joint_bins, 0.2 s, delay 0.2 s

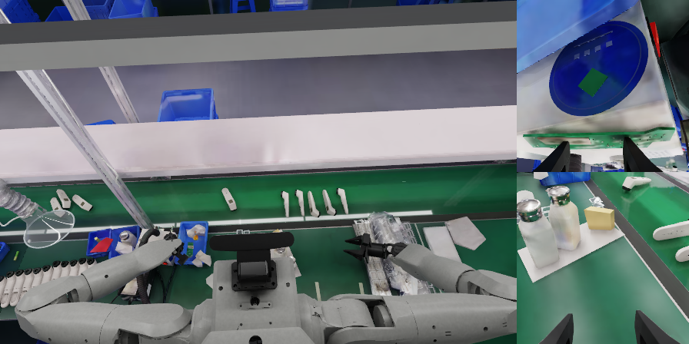R joints 23 -93 30 100 -57 37 38, 354 -393 163, 33 87 -37, 94 -35 1, 42. L joints 40 75 -81 -119 -58 25 75, 412 415 123, 30 46 -84, -81 59 4, 36. Camera -88 -16 1400, 57 -1 -82, -5 -100 -2

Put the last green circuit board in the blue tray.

128 128 128 128 128 128 128 119 130 129 128 128 127 117 122 101
